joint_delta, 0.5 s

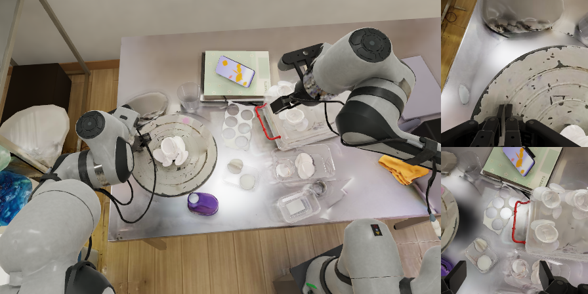R joints 70 -66 -56 -138 -55 104 37, 464 -338 350, 29 8 -95, 0 -100 -8, 90. L joints -9 19 -8 -120 -5 153 -14, 614 103 137, 21 -16 -97, 0 -99 16, 7. Camera 122 17 1100, 37 -16 -92, -39 -92 0

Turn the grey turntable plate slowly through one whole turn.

R500500500500500500500499 L455610519678535419446501
